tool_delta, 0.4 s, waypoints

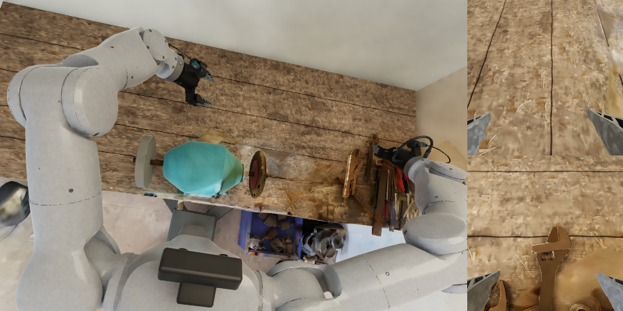R 693 770 208, 9 82 57, 99 -1 -15, 81. L 43 755 373, 71 70 -4, -6 0 -100, 81. Camera 848, 16 97 20, 99 -16 0

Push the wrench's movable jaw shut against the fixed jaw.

done
